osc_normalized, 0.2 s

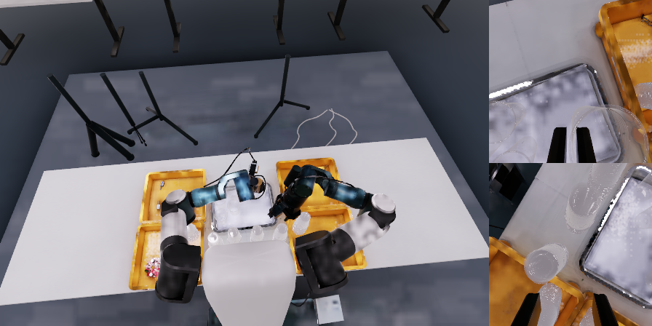R 238 -171 251, -18 30 -94, 86 50 0, 48. L 412 -62 205, 42 -23 -88, -31 -95 10, 8. Camera -145 6 1334, 52 -2 -85, -9 -100 -2

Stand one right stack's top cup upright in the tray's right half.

[-0.020, -0.012, -0.015, -0.001, 0.005, -0.003, -1.00, 0.010, -0.017, -0.016, -0.001, -0.004, -0.002, 0.75]
